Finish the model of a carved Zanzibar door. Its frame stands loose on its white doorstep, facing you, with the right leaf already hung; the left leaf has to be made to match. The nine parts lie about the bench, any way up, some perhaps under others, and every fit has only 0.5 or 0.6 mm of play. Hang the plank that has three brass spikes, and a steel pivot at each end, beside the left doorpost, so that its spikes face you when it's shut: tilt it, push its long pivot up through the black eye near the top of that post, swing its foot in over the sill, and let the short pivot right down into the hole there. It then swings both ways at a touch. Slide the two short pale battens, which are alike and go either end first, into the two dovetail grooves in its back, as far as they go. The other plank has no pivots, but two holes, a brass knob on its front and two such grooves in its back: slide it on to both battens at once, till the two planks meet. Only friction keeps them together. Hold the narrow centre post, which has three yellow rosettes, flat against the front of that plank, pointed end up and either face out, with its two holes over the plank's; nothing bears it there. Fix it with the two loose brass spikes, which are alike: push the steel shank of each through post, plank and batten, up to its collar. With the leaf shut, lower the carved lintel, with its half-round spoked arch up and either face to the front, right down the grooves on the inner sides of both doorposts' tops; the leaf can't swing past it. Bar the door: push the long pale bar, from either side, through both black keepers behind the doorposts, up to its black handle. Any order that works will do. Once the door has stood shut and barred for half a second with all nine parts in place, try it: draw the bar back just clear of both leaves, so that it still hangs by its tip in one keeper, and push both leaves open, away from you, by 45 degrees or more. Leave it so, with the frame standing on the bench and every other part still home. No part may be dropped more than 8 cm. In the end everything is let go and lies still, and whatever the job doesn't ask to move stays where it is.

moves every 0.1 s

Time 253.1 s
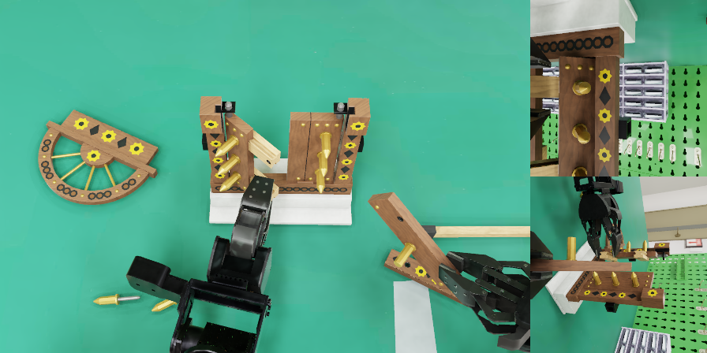C560 R553672321424527560562500578012e640607236 L501683354525500597500400500040e431643253

L495502484
L493502479
L493502477
L494501477
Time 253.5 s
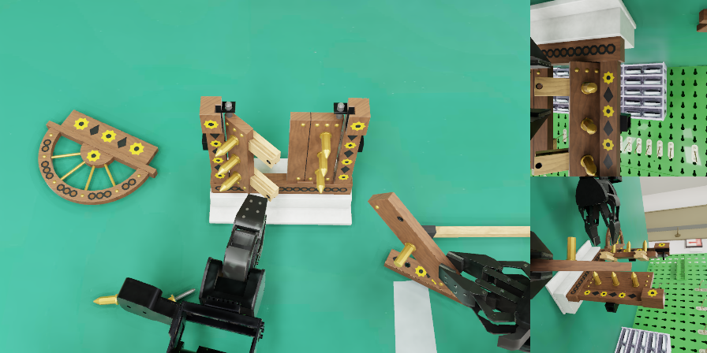C560 R553672321424527560562500578012e640607236 L498683346525500597500400500040e427644250

R497501500499503501490 L497501486
R494502500498506503490 L499502494
R487503499498508506490
R483504498498510508490
